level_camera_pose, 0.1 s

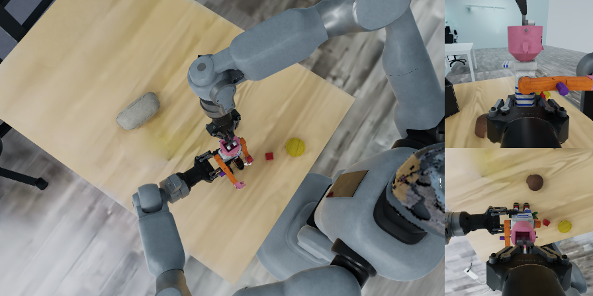R 5 1040 261, 15 96 -22, 82 0 57, 7. L 8 1201 258, 79 27 55, 58 0 -82, 37. Camera 1356, -1 97 22, 100 1 0
R501760315515596478582500557007 L502800314579527555558500418037

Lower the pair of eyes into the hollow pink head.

R501762315515596478582500557000 L502800314579527555558500418000
